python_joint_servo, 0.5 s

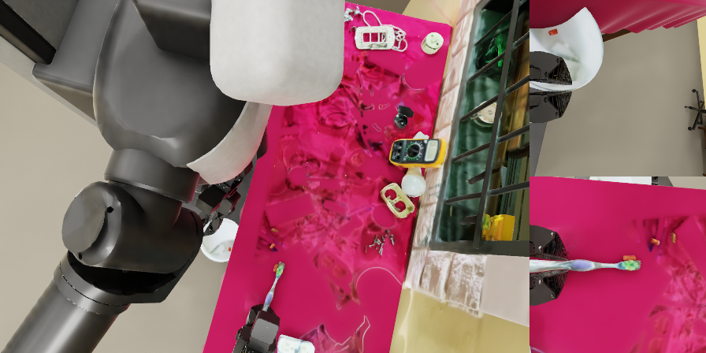R joints 56 -66 -16 -109 -1 -2 48, 194 -363 18, 6 44 -89, 99 -11 1, 12. L joints 4 14 -76 -92 -26 22 -33, -26 -219 -55, -26 -72 -64, -94 33 0, 5. Camera 148 -200 967, -5 17 -98, 96 26 0
right.servo_j([0.969, -1.150, -0.278, -1.908, -0.025, -0.034, 0.842])
right.gripper.move(0.012)
left.servo_j([0.069, 0.251, -1.322, -1.614, -0.447, 0.388, -0.574])
left.gripper.move(0.005)

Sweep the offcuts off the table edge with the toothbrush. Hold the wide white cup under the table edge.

right.servo_j([1.233, -0.989, -0.423, -2.031, 0.106, -0.080, 0.804])
right.gripper.move(0.000)
left.servo_j([0.059, 0.254, -1.331, -1.615, -0.443, 0.390, -0.571])
left.gripper.move(0.000)
